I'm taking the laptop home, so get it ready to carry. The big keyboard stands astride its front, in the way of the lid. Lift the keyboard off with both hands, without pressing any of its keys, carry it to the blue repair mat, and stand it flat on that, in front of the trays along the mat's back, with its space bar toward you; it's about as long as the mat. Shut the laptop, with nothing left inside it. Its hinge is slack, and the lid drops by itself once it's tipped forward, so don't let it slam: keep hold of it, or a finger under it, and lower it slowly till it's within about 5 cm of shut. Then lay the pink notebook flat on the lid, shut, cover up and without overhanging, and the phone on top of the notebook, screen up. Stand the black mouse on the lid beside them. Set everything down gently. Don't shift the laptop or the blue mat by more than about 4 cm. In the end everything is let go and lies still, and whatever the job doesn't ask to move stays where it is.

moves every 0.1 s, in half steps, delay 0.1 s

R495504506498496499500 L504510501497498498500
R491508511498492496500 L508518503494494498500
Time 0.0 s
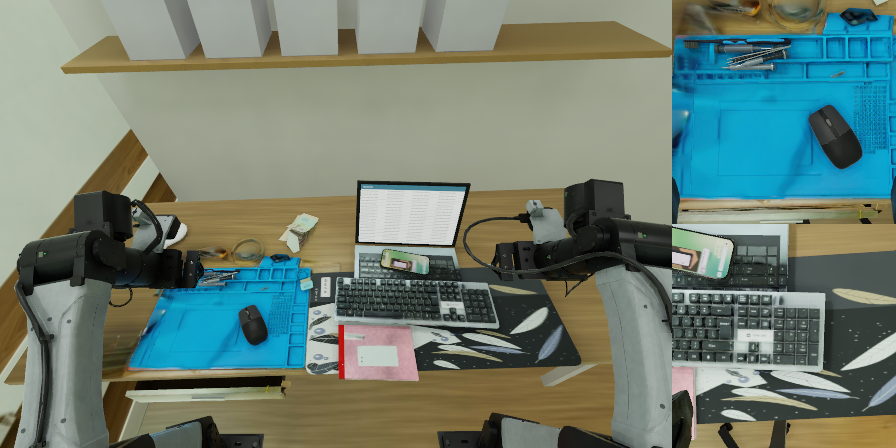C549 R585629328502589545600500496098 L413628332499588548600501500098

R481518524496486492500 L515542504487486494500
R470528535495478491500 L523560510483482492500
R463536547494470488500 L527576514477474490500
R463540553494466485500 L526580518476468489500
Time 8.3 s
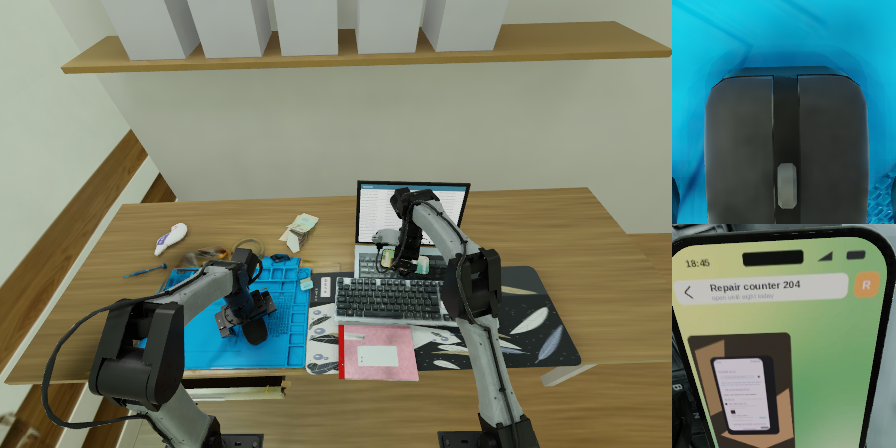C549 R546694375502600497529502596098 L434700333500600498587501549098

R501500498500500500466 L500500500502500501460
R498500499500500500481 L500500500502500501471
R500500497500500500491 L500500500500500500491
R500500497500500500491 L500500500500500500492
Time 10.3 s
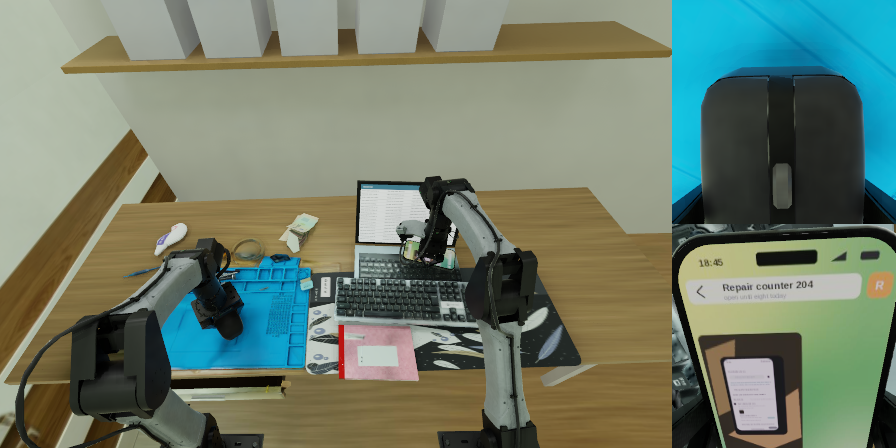C549 R564680370502600499535501594074 L415690333500600497580502560060

R560446499512498501490 L438472504506502502490
R564448497512498501490 L431474504506500502490
R579450491510498500490 L418476504506498502490
R562452493510498500490 L433478503
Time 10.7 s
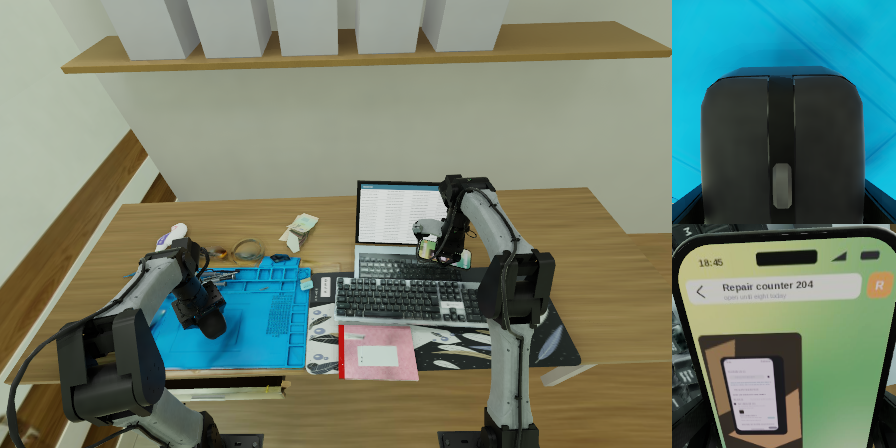C549 R574679369501600498537501593074 L404688333499600499577501564060

R566454494510498500490 L435484505502500501490
R567456492510498500490 L432488505502500501490
R577460490510498500490 L418488507502498501490
R563460491510498500490 L433488503
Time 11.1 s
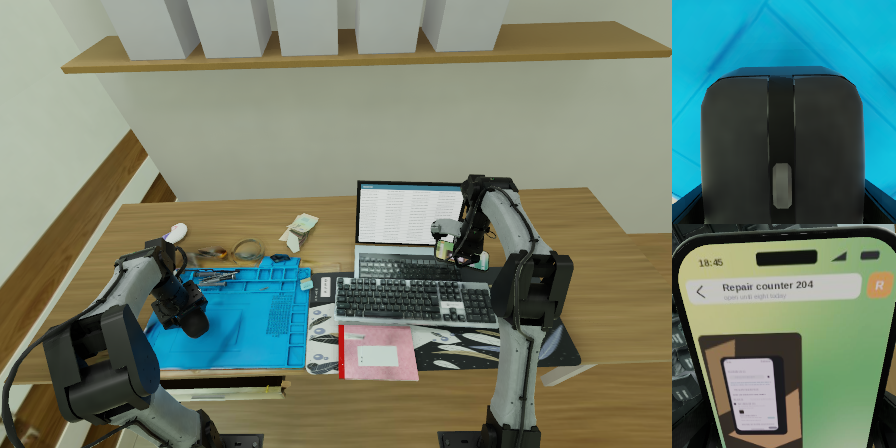C549 R585678367501600498539502592074 L393687334498600500574502567060

R567460492511498499490 L433488503503500500490
R567460492511496499490 L428488504503500500490
R579462491511498499490 L414488506503496500490
R561462494511498499490 L433488503
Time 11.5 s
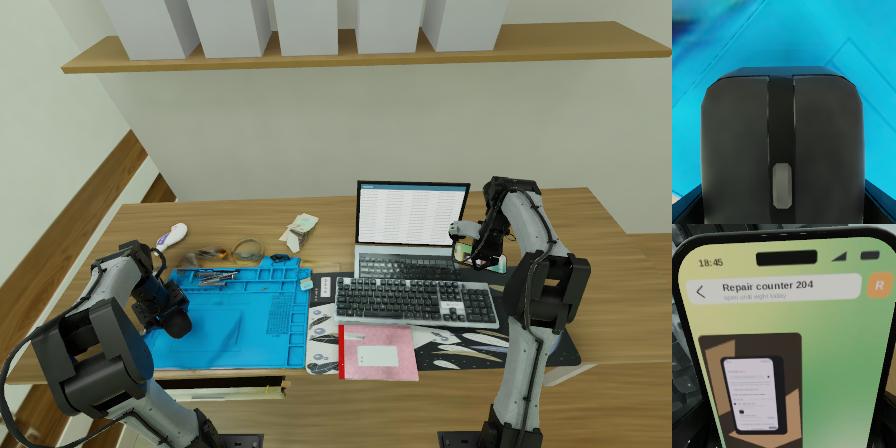C549 R597678364501600497541502591074 L381687334498600500570502571060

R563470494510498497490 L438488504503500500490
R564478497510496497490 L433488503503500500490
R573486494510496497490 L418488507504496501490
R558486500510498497490 L435488502
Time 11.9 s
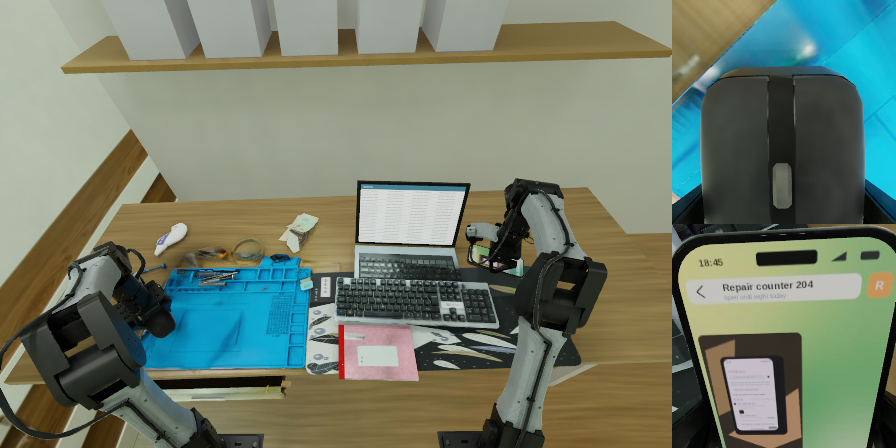C549 R607678362500600497543502590074 L370687334497600501567502574060

R563504501508498496490 L438490502503498500490
R562520506507496498490 L435490502503498500490
R570536505505496497490 L418490507503496500490
R561532507504496498490 L433492501
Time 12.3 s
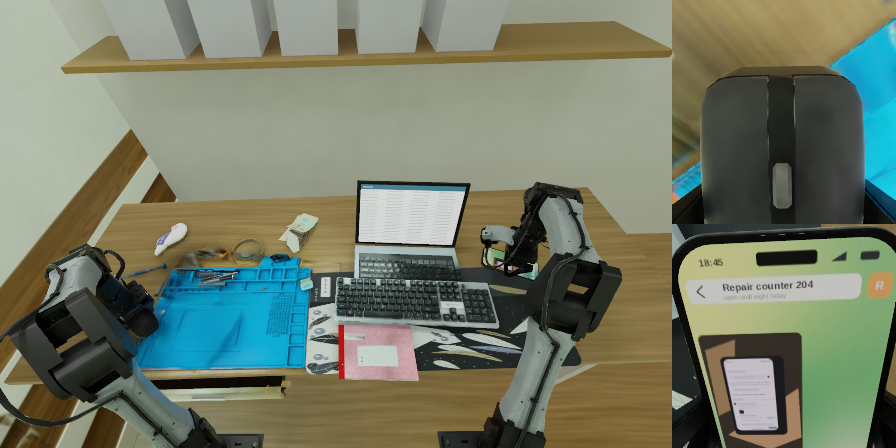C549 R616680360501600498544501590074 L359687335496600501563501577060

R561540507 L434492499503496500490
R555544511502496497490 L433494501503498500490
R557550512504496495490 L418494504503496500490
R545538510504496495490 L436494500
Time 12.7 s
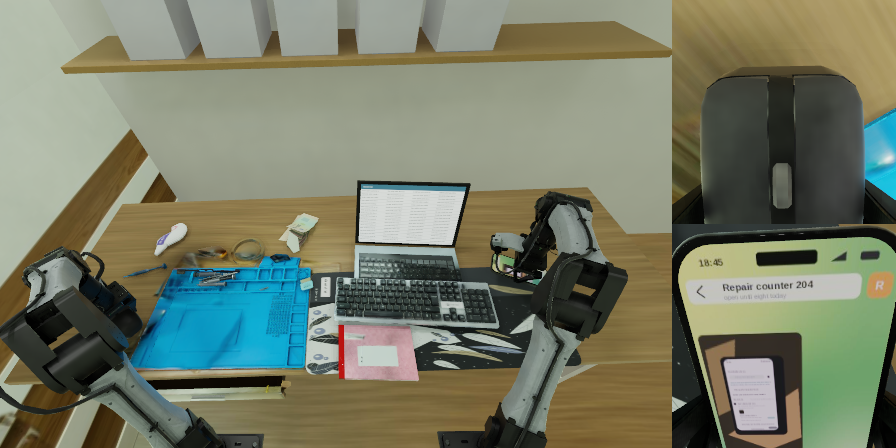C549 R624688359500600497545503589074 L347688335495600502560501580060

R537536511507498495490 L437498493502496497490
R530532514507498495490 L438500492501496496490
R528536517507498495490 L424502496501494496490
R519534518507498495490 L419514492501492493490
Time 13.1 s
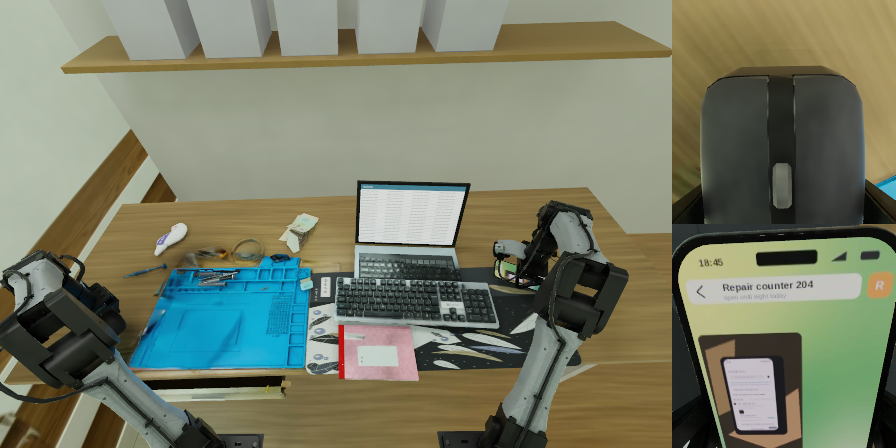C549 R627694358500600496545503589074 L335689335494600502555501583060

R510534516507500495490 L429518487497492490490
R507524513507498495490 L457514486497496490490
R507518513507498495490 L476520491496498489490
R509510515507498495490 L491522495497500488490
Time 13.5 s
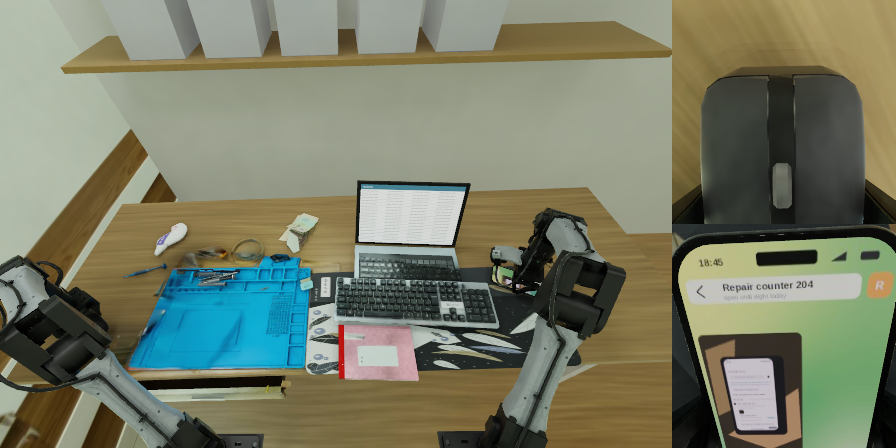C549 R627701357499600496545504589074 L324694333497600500550502587060

R509504515507498495490 L489516501497500490490
R509504515505498497490 L499522502499502492490
R510502513505498497490 L503520500501502493490
R508502512 L504516501
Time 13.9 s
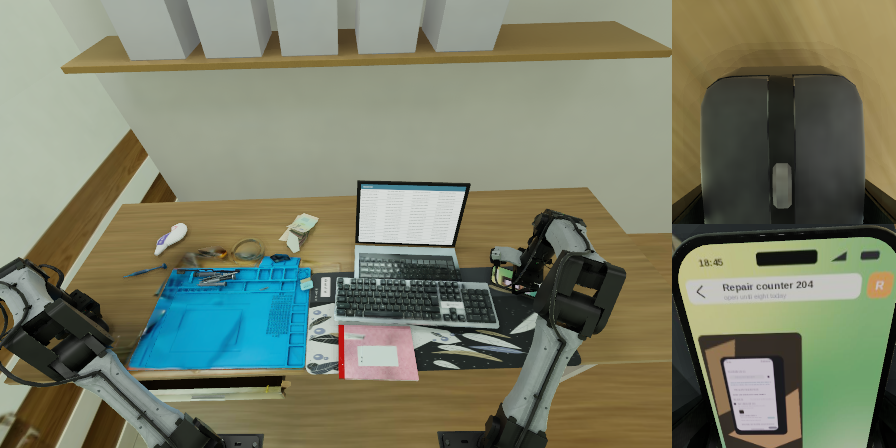C549 R627701357499600496546504589074 L322697334499600498550502587060

R508502512 L503520502
R506500512 L502524504
R507500511 L501524506
R507500511 L501520506
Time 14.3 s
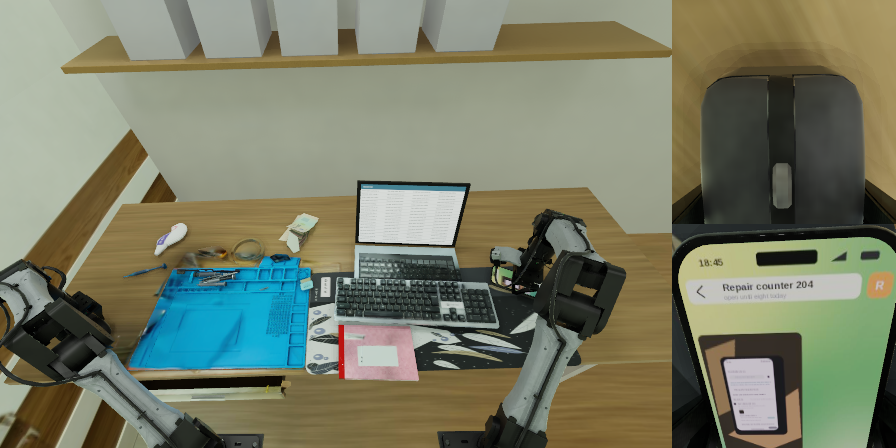C549 R627701357499600496546504589074 L323700334500600498550502587060

R507500511 L501518506
R507500511 L503512502
R505500509 L504506501
R505500507 L506504499
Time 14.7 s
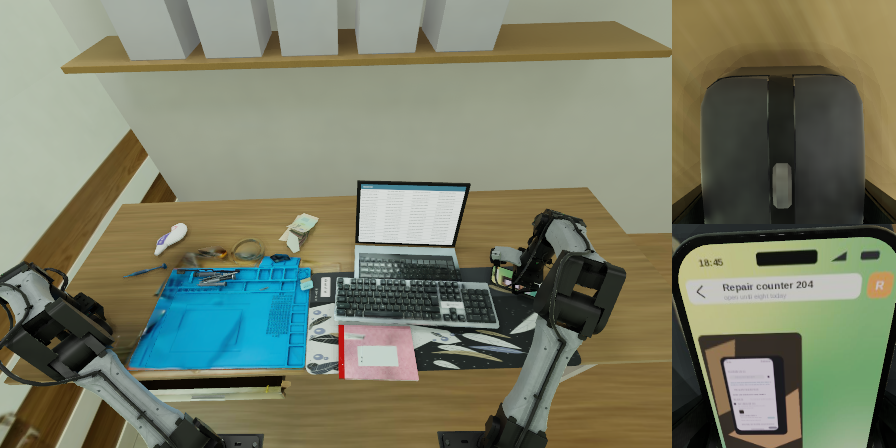C549 R627701358500600497545503589074 L323701334500600498550502587060

R503500505 L506502499
L506502499
L506504499
L506502499
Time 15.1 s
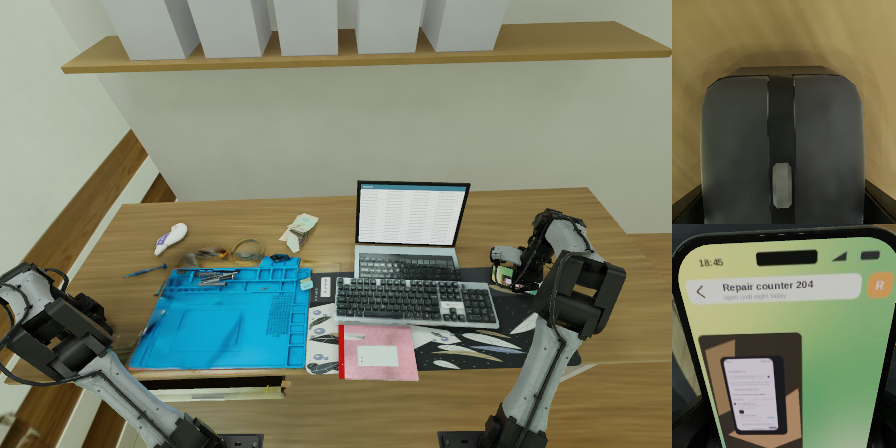C549 R628701359501600499545501589074 L323701334500600498550502587060

L506502502
L506502502
L504502501
L504502501
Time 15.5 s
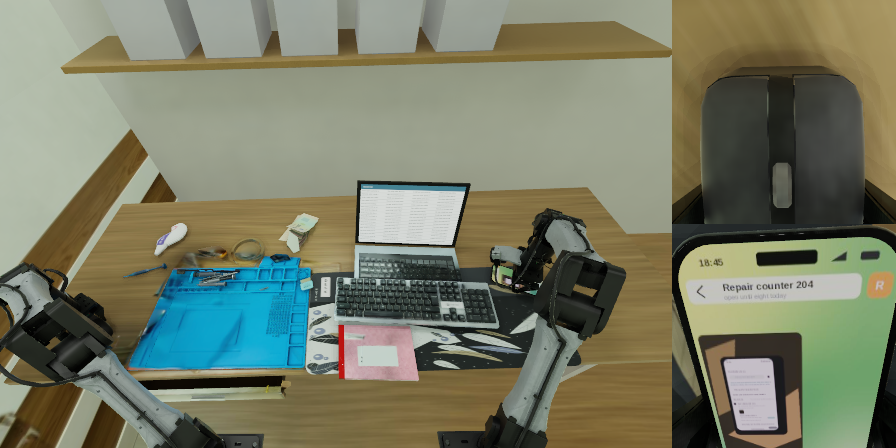C549 R628701359501600499545501589074 L323701334500600499550501587060

L503502502
L503502502
hold
hold
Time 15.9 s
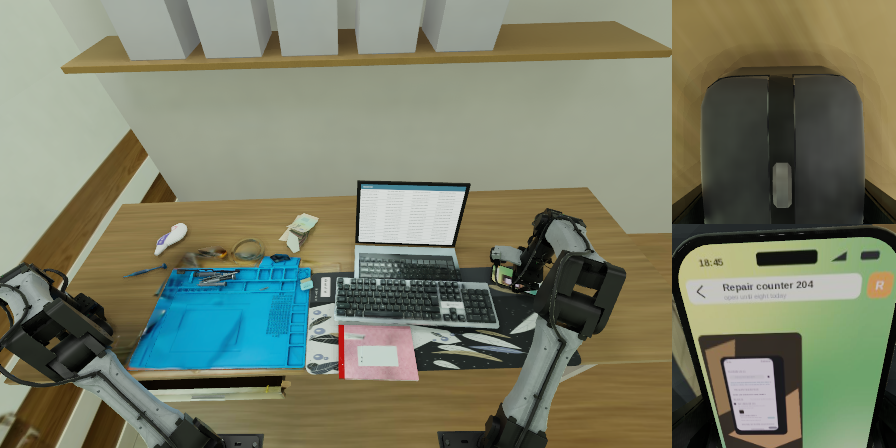C549 R628701359501600499545501589074 L323701334500600499551501586060

hold
R500496497497502500525 L502500501498500499525
R500496497497502500525 L502500501498500499525
R501494498497502500518 L498496499497500500517
R498500496 L494494495
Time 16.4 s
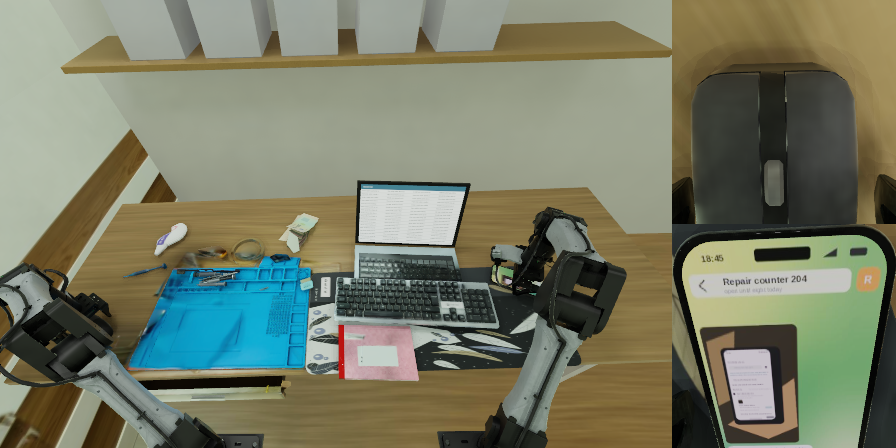C549 R628699359501600499545501589097 L324702334502600500551499586083

R498496496 L491484495
R498492496 L490476497
R498476499 L488458499499500507500
R498462496 L491444498501500508500
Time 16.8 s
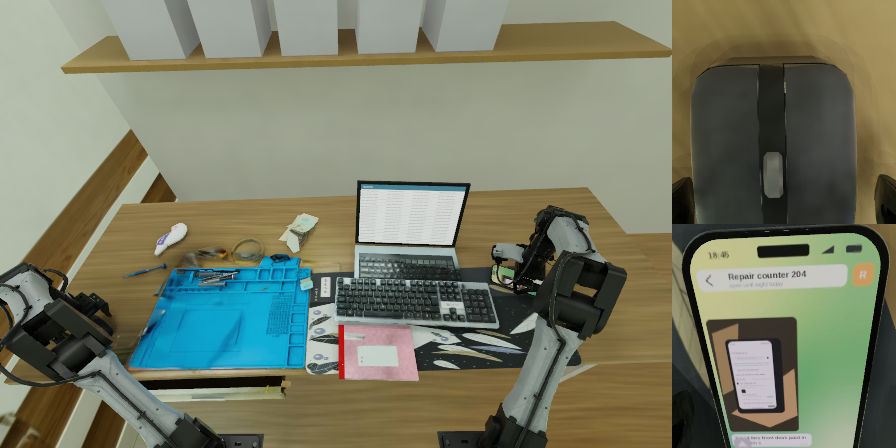C549 R628697359501600498545501589097 L324700334503600500551499586083

R495446493500506503500 L500424497504502511500
R490438490503512505500 L508406499509502515500
R484436485507522508500 L532390502513506516500
R480426487513530510500 L549374506521510519500
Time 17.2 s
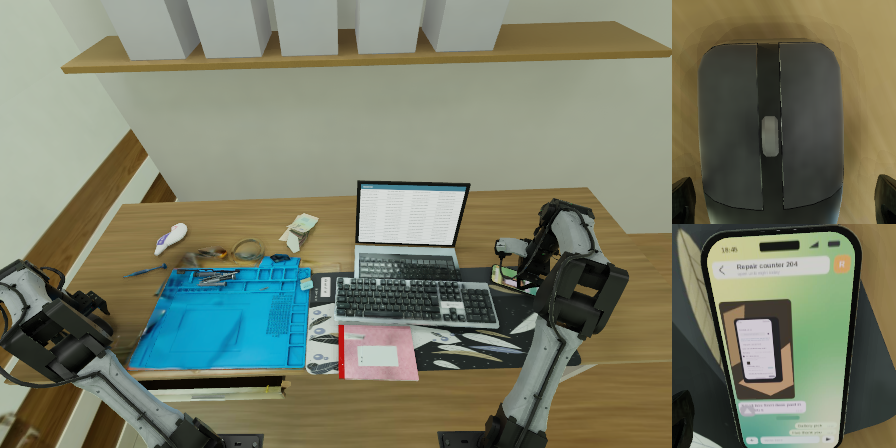C549 R628692359500600497547502588097 L327695333504600501551497586083

R479424488520536511500 L560390517525516517500
R479428488521538512500 L567412525526518515500
R480442487520538513500 L568436531524520511500
R487462497518528509500 L539456525518514512500
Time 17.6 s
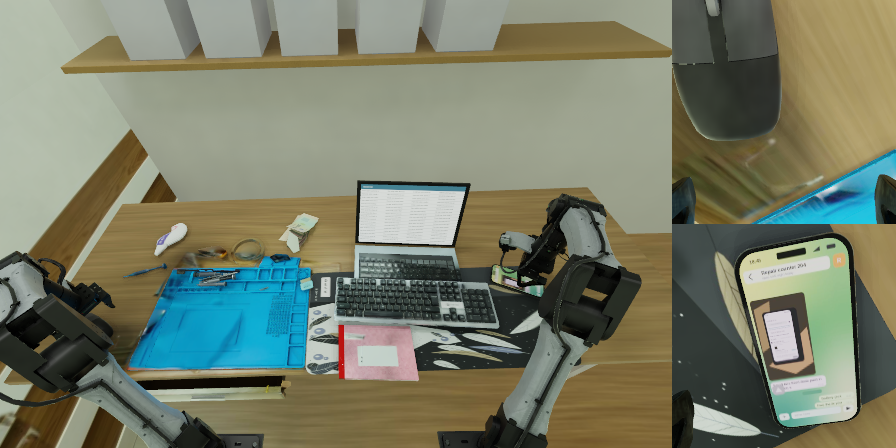C549 R625683356497600503560499580097 L341683333504599509556490582083

R487468500518528509500 L539456525518514512500
R488466503521530509500 L545452523521514512500
R485458503523534510500 L566448519523518510500
R491456505522528507500 L549444521521516512500
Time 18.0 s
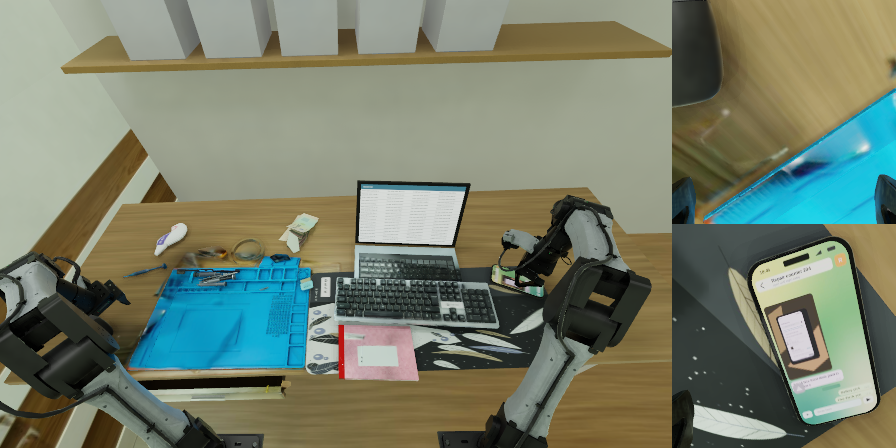C549 R623681354494600507570499572097 L351682334508599514561484578083

R491456508524528509500 L549446526524516511500
R489460504524528509500 L553454524525516510500
R486462502524532511500 L571460520525518507500
R489464504523526510500 L554458522521514509500
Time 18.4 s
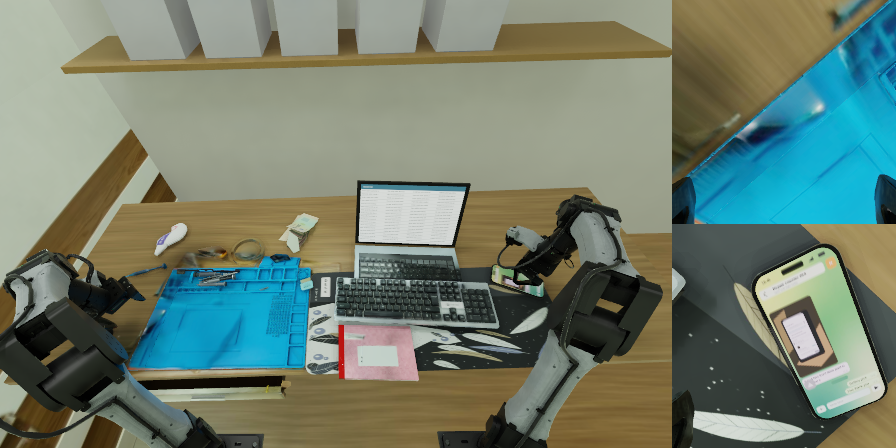C549 R621678353492599513578498563097 L363679336511597521566477572083

R491464508525526510500 L553458527524514511500
R489468507524528511500 L556462526527514511500
R486470504524530514500 L572466521528516507500
R491470508524524511500 L553464524527512508500
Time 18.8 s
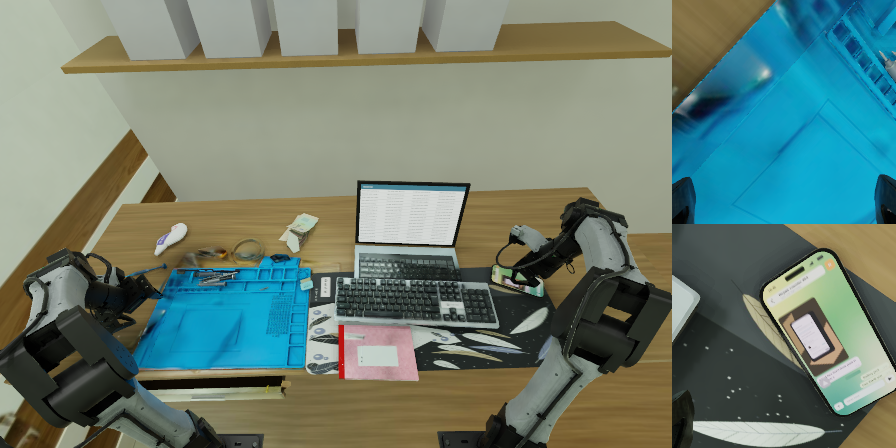C549 R619676352490598519585499553097 L375678337514595528571471564083

R490472510526524513500 L550464527528512510500
R490474510527526514500 L556468529529512508500
R487476507528528517500 L573472527531514506500
R490474510526522513500 L555468528528510507500
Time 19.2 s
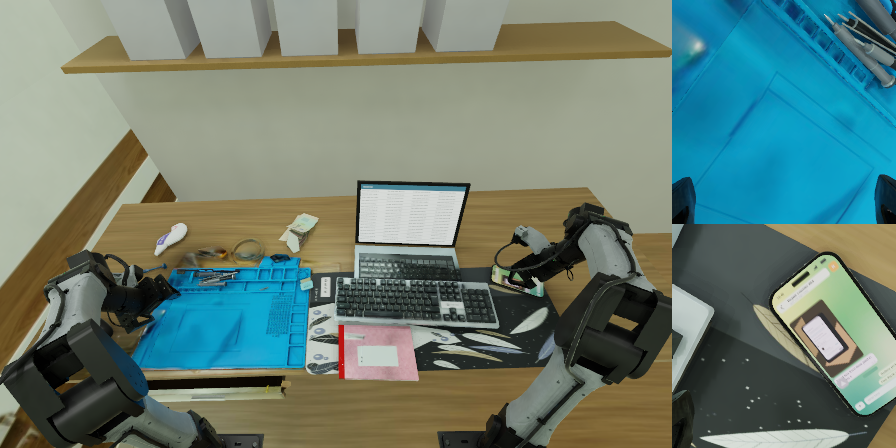C549 R617676350487596525590501543097 L387677338518592535575464555083

R490472513528524512500 L552466528531508506500
R490472513530524514500 L555468531531508506500
R488474508530526516500 L573472530532510505500
R493472512527522514500 L555468531529508505500
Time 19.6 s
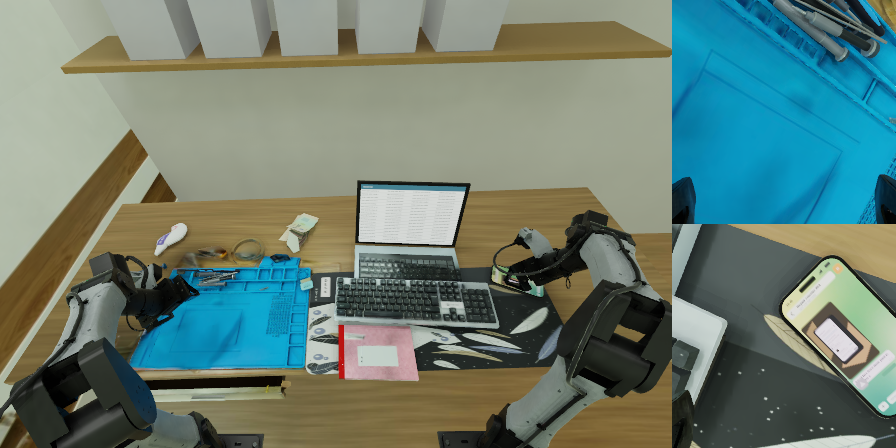C549 R615676349484593533594505532097 L399677339522588541578459547083

R492472514527522514500 L552466531532506505500
R489472514529522515500 L555466533535504504500
R485474509529524518500 L572470531536506503500
R491472511527520514500 L555464533532504502500
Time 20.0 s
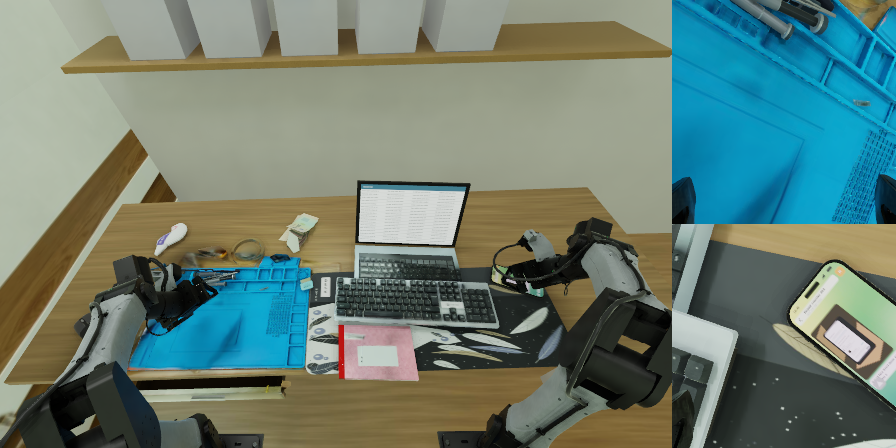C549 R613676348482590540597510523097 L411677340526584547580454538083

R494470513529520515500 L550462537533500503500
R492470514530520516500 L556464539534500502500
R488472508531522519500 L572466534537502501500
R491470511527518514500 L552464534533498503500
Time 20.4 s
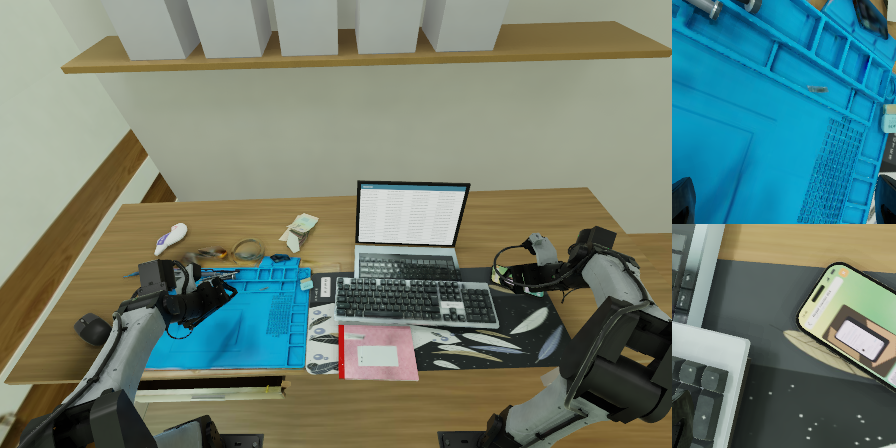C549 R612676347480586547598516513097 L424677340532579553581448529083

R492468514529518515500 L546460539534494502500
R490468513530518516500 L551460543537494501500
R487472507531520522500 L567462541538496500500
R491470508528516517500 L547458540534494502500
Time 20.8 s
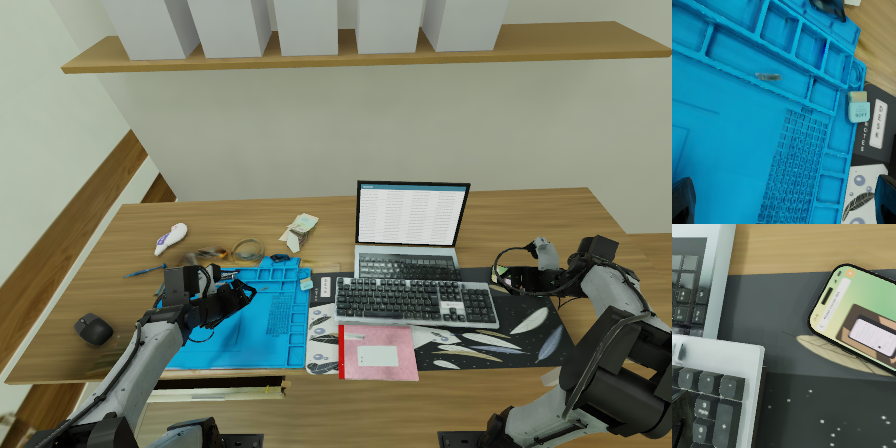C549 R610676346478581555597523505097 L436678341535574558581445521083

R493466512530516516500 L546452544537490499500
R490466513532516518500 L552450547538490497500
R487468507532518520500 L569454542539492495500
R491466511528514517500 L552452541537490496500
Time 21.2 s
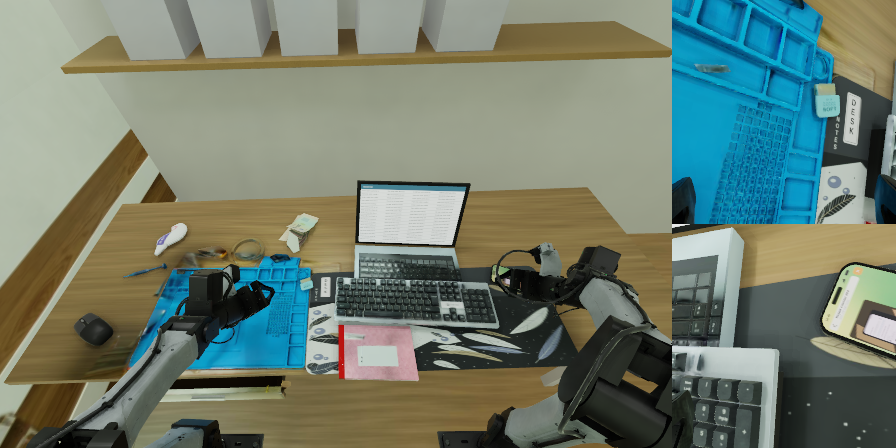C549 R608676345476575562595532498097 L448679342539569561580442514083

R493464512530512516500 L548448546536486493500
R491464511531514519500 L554448548536484490500
R488468503531516522500 L571454546537486489500
R489466507528512517500 L555456541531486489500
